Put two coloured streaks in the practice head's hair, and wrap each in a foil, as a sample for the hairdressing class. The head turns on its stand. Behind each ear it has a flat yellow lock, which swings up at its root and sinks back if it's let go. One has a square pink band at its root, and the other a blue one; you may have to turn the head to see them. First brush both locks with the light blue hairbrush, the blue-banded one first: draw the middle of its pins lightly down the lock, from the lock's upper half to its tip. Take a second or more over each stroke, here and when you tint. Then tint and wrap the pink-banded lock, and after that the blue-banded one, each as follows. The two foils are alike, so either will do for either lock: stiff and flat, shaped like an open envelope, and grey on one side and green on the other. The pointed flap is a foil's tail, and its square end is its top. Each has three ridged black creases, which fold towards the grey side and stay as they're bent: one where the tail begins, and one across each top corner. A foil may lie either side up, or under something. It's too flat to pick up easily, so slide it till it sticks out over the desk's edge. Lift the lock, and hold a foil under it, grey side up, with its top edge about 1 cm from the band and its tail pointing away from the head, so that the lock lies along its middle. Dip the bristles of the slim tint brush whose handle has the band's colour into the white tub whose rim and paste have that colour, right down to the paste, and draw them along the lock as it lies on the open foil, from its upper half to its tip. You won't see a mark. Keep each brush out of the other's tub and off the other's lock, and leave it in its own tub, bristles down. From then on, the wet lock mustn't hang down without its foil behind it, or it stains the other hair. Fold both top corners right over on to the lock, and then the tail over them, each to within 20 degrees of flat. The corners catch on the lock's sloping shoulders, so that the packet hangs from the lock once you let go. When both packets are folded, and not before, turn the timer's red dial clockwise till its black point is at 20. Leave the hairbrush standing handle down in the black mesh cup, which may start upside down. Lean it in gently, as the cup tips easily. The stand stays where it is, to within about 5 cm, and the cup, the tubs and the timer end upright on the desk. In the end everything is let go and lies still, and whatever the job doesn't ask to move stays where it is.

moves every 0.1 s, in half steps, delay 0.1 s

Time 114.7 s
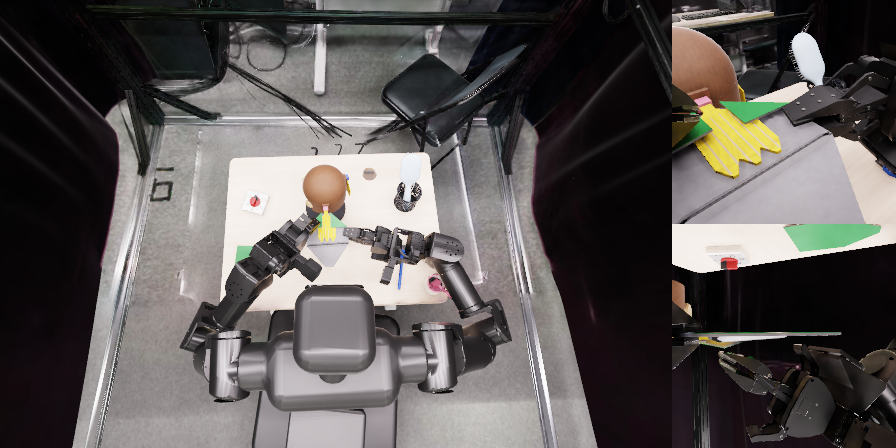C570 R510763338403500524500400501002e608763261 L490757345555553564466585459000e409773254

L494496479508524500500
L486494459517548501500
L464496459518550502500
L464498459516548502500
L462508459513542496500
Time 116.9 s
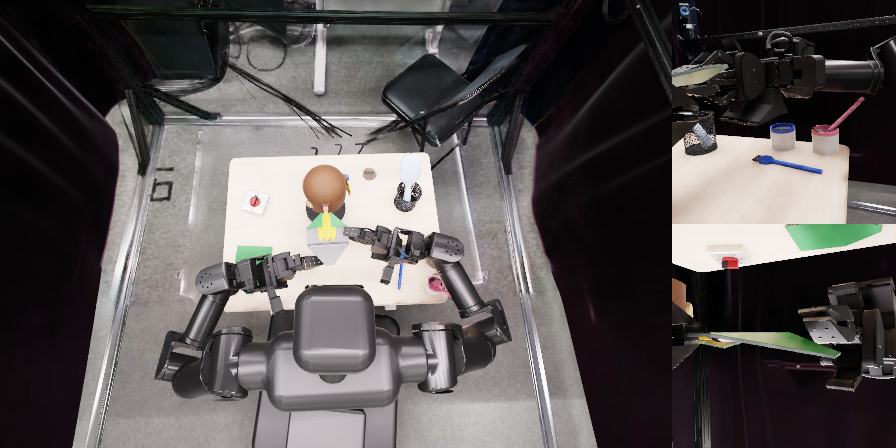C570 R510763339403500524500400500002e608763261 L495767317594523524477597497000e400769239

L518452502501502513500
L510448507501502516500
L507450510499502517500
L504454521501502518500
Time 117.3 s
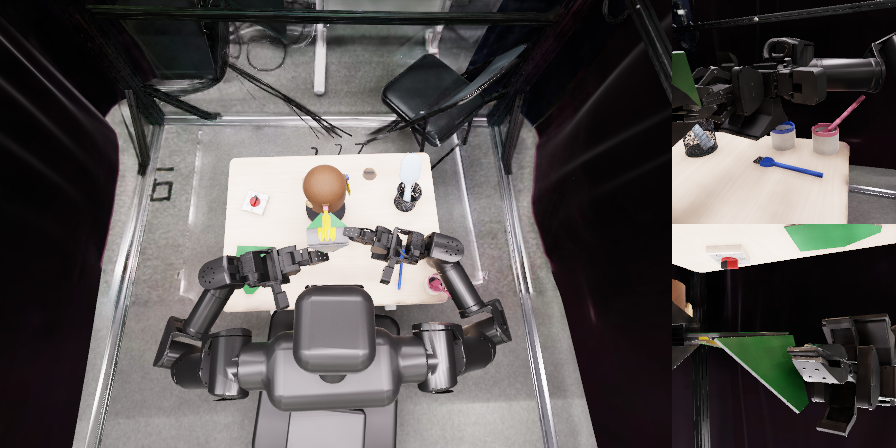C570 R510763338403500524500400500002e608763261 L498758318592533523467594496000e398767247

L503458527501502518500
L503466535499502517500
L503474538500502514500
L500486547500500511500
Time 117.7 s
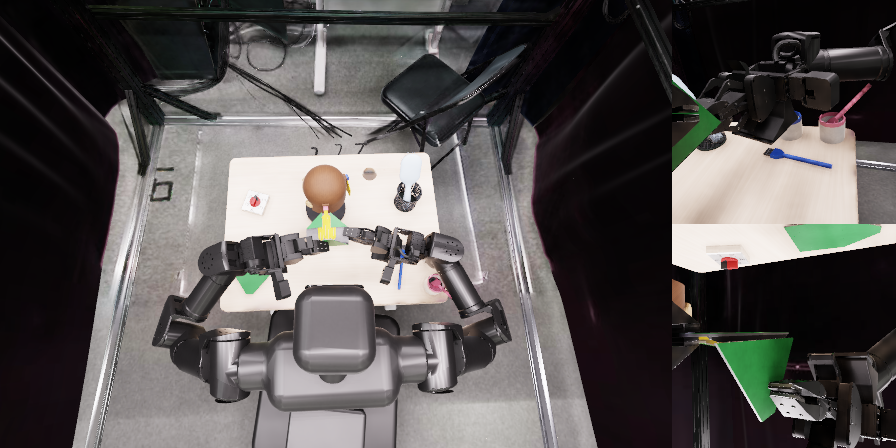C570 R510763338403500524500400500002e608763261 L499751324587545521455589496000e397764261

L498494551500500511500
L497508549500500508500
L499516545498502507500
L499524537498500507500
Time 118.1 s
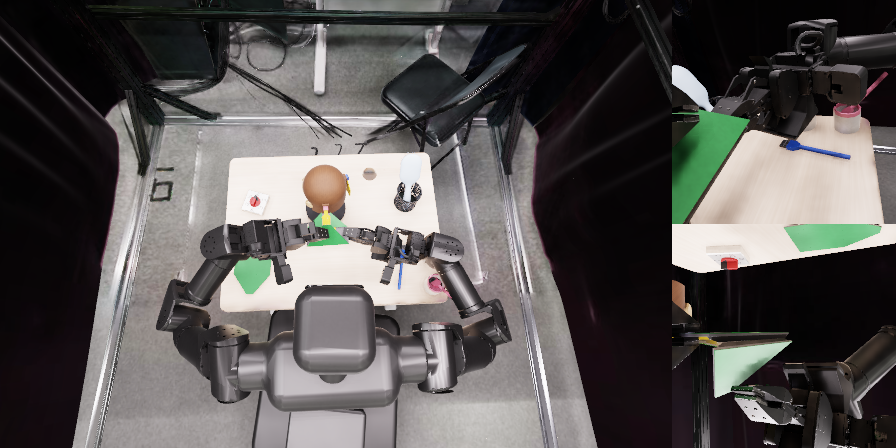C570 R510763338403500524500400500002e608763261 L498751333584551520449586497000e399761271

L499524528
L498524516498500504500
L500522508
L500520506500500506500
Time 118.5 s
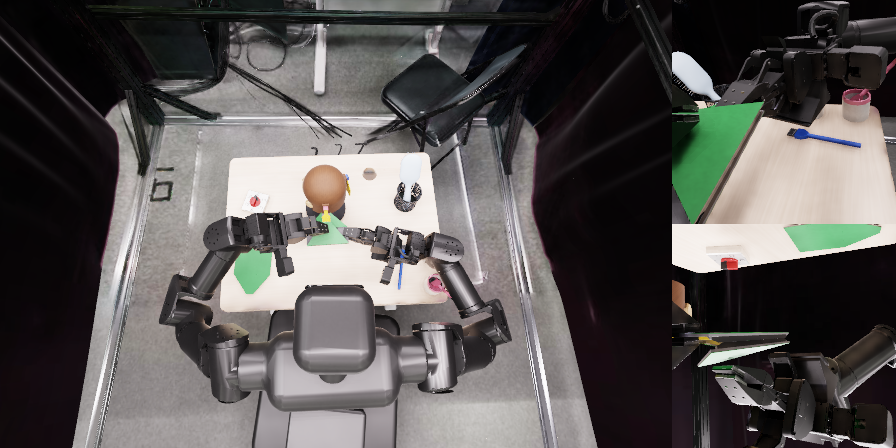C570 R510764338403500524500400500002e608764261 L498755338582554520446584496000e401760274

L500520503
L500512503
L501506501
L500498500
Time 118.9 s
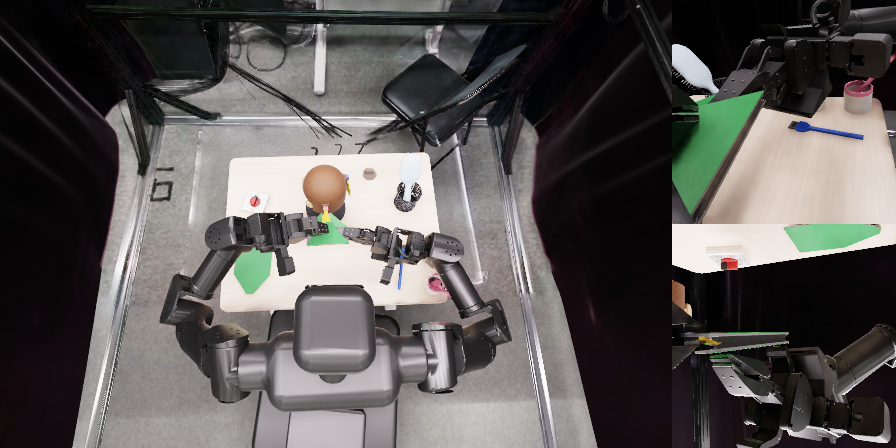C570 R510764338403500524500400500002e608764261 L498757339581555520444583496000e401760275

L500490500
L500492500e508504506
L501496499e508506503
hold
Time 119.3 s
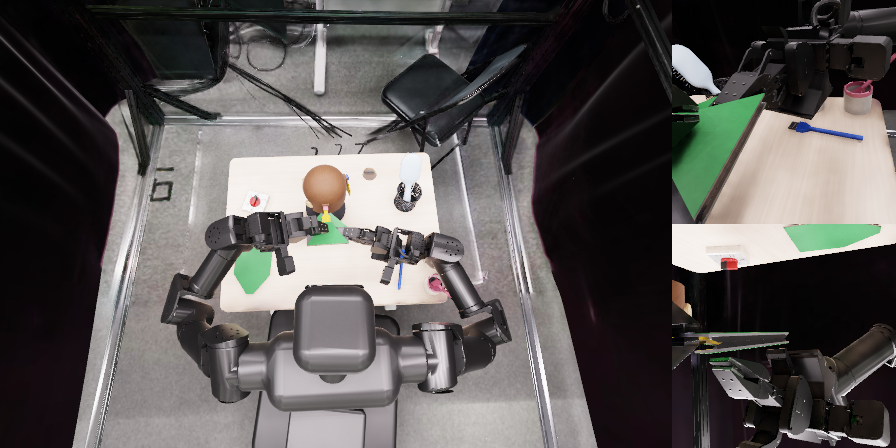C570 R510764338403500524500400501002e608764261 L498756339581556520444583496000e402761275

hold
hold
L480476497
L461452490
R498514504498500489533 L437438491
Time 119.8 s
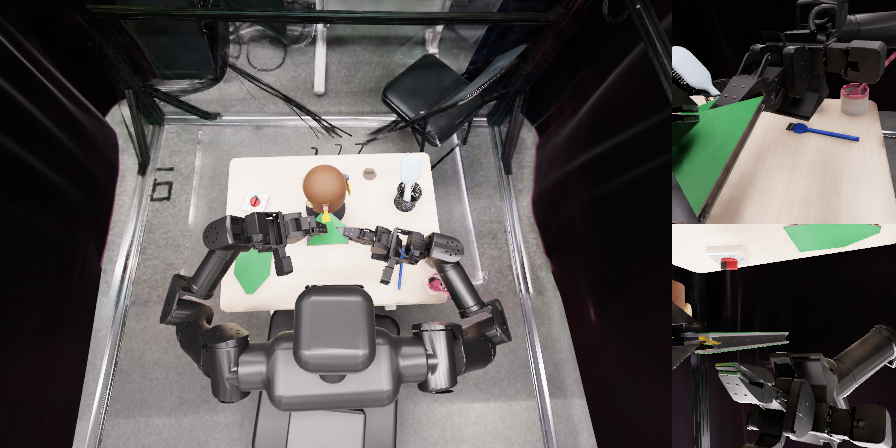C570 R510764338403500524500400501002e608763262 L494752337581556519444583495000e399758274

R498530507495500480533 L423440488500498503500
R500532508495500477525 L407478494493484510540
R500532508494500476508 L400512498487472515540
R498530513495500474500 L400544496480466519540
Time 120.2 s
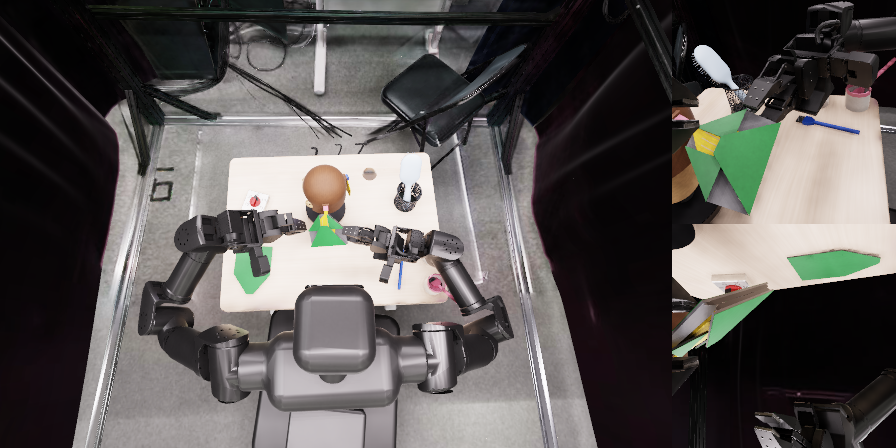C570 R510769340404515524486401504033e609762264 L479746336576560523441580488018e390752268

R497530514495498474500 L401554494478462521540e461478424
R498526518495498477500 L406566487477458522533e471482423
R499530523494500476500 L410570486477456525520
R505528523495502477500 L416576480475456526507
